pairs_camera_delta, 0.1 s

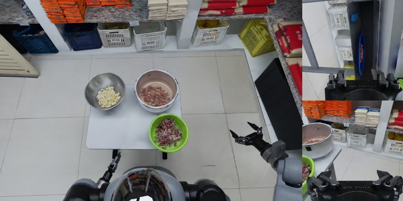R 440 128 964, -32 -49 81, 93 -35 16, 102. L -208 360 1260, 42 -75 52, 9 -53 -84, 59. Camera 1344, 1 -38 -92

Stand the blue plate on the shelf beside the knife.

L: position x=-3 y=+4 z=-5 rotation rx=-0.2 ry=-0.1 rz=-0.5 grip=+1
